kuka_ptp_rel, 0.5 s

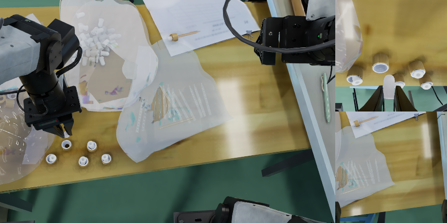R joints -13 78 98 -84 -5 -12, 278 -299 314, 46 -1 -89, 1 -100 2, 98. L joints -26 104 68 -67 18 -39, 215 88 65, -32 -18 -93, 27 -96 9, 13. Camera -1 -6 719, 36 -18 -91, -7 -98 17

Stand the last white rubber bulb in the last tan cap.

L: PTP_REL {A1 -1.16, A2 1.39, A3 1.11, A4 -0.97, A5 -1.57, A6 3.89}
L: GRIP(7.5)
